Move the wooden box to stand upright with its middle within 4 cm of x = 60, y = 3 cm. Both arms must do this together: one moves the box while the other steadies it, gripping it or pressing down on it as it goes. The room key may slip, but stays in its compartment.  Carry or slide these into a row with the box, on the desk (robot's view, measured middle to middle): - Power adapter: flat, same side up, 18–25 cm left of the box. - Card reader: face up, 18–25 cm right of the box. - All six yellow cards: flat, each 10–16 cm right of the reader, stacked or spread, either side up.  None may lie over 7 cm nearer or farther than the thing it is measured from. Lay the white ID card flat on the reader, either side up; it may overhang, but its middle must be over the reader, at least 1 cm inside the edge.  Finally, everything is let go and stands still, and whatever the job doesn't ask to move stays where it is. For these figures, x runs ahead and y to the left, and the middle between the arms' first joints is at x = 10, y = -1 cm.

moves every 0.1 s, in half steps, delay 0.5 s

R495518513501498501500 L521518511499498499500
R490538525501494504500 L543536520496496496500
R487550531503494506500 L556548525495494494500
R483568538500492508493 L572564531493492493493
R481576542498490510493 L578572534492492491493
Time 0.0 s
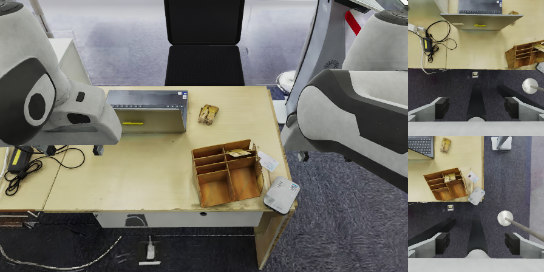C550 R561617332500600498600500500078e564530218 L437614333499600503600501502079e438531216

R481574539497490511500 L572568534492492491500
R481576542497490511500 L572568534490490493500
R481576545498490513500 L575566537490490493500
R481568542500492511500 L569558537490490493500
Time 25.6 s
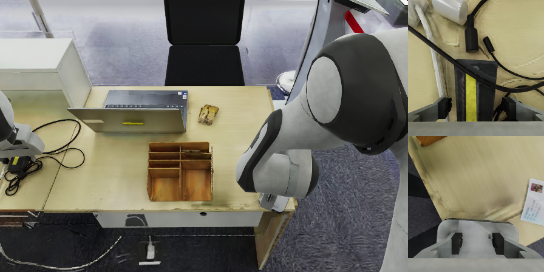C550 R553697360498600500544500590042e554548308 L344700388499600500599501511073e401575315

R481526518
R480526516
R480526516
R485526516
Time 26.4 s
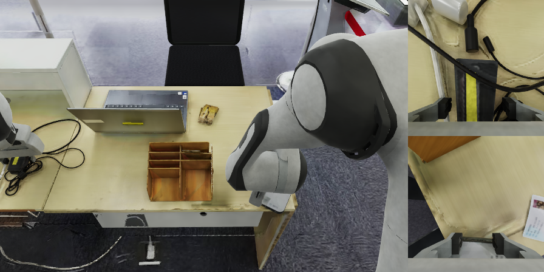C550 R546697362498600500544501590042e550549308 L344700388499600500599500510073e400576315

R498524510
R498524510
R498524510
R497524511
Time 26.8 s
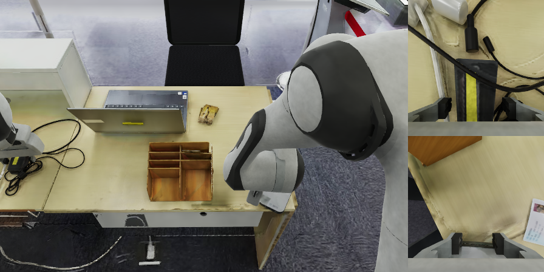C550 R545697363498600500544500590042e549549308 L344700388499600500599500510073e400576315

R495522510
R495518507
R500512506
R501508504
R501506504
R501506504
R501504504
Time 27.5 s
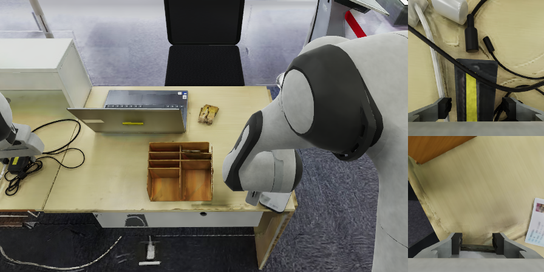C550 R544699364500600500545500589042e548551309 L344700388499600500599500510073e400576315

R500504503
R500504503
R500504503
R500504503
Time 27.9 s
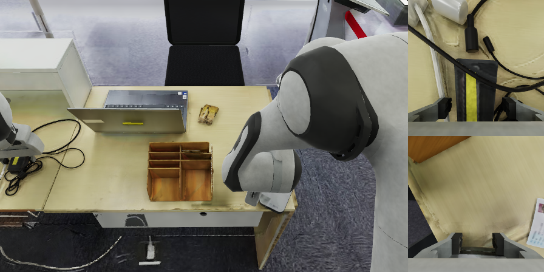C550 R544700364500600500545500589042e548551310 L344700388500600500599500510073e400576315

R500504503
R500504503
R500504503
hold
hold
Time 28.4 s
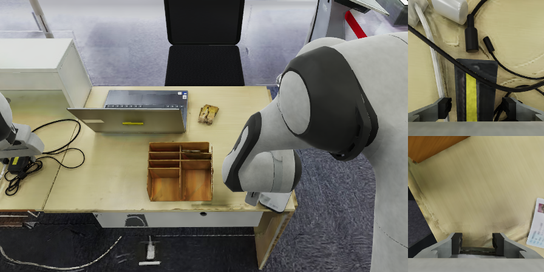C550 R544700364500600500546500589042e548551310 L344700388500600501599500511073e400575315

hold
hold
hold
R494478503 L500498497500500500494
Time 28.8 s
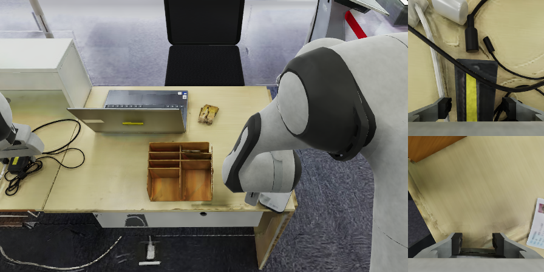C550 R544700364501600500546500589042e548552310 L344700388500600501599500511073e400575315

R490456504 L500498500500500500494
R489438502 L502496487500500500489
R489422500 L502496476500500500489
R493414493 L503494465500500500489
R501410486 L505494458499500499489
R518422472 L507490445499500499489
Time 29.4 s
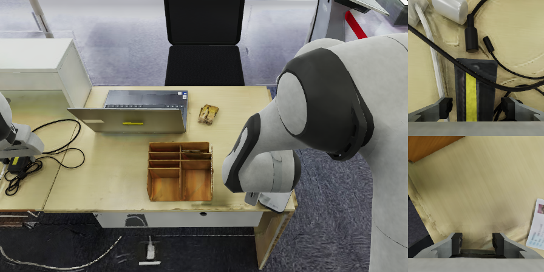C550 R544700365501600500546499589042e547552310 L344700388500600501599500511066e400575315

R534434460 L508488432499502499489
R560456447 L513486428500502500494
R578472439 L516482426501502499494
R567480446496498504500 L514482444501500499494
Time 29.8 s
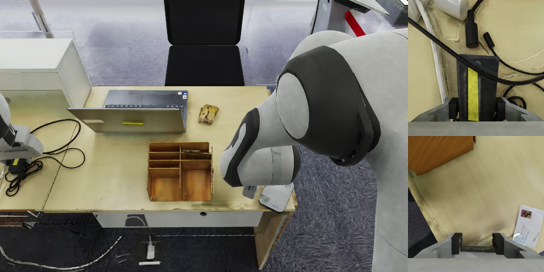C550 R543693368502600502545498589042e546548306 L345700385499600500599501511047e401573314

R574482448 L530472462501494499504
R577482448500496506500 L545462478503488497500
R558480457500496506500 L543464490503488500500
R563482453500496506500 L561458498503482500500
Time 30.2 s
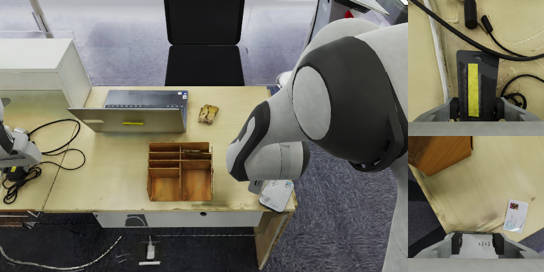C550 R547687366502600502547498588042e549543302 L346700377499600499599501511046e401569312

R566482450501496504500 L575456504503478500500
R553480457501496504500 L562464505501482501500
R551484455501496504500 L571466506501476501500
R547488459500494506500 L575468504501470501500
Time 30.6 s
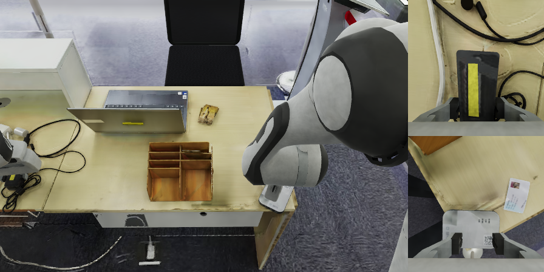C550 R557688361503600500548499588042e553542301 L349699370500600499599500513046e402564310

R535488465501494507500 L562474503503472503500
R525498471503494506500 L571478503503468503500
R515506475501496504500 L578480505501464501500
R508510479501496504500 L571482506501466501500
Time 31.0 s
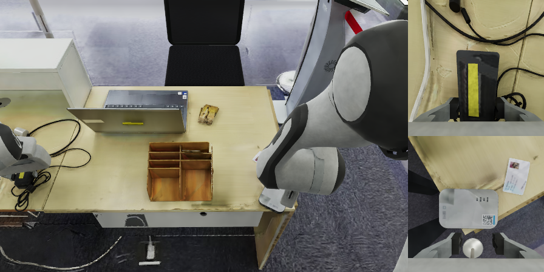C550 R568689356503600500549499587042e559541301 L360694369501600499598499521046e408558308

R501520483501496504500 L576484509501464501500
R501530486501494504500 L582484509503460503500
R502532487 L572484510503464503500
R503538489 L579484509503462503500
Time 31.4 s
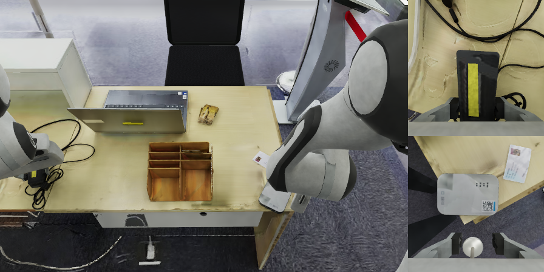C550 R574690353502600500549499587042e562541301 L371692368501600500594500535046e414554308

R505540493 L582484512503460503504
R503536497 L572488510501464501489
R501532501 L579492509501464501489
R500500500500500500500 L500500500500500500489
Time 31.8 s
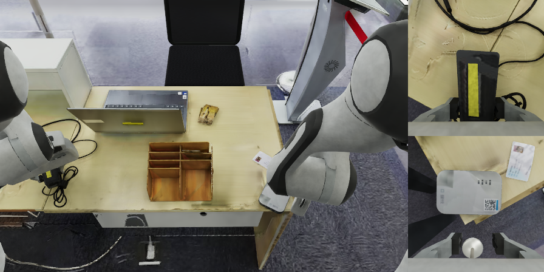C550 R574692352502600501548499588042e564543303 L383692368501600499586500551044e421552308

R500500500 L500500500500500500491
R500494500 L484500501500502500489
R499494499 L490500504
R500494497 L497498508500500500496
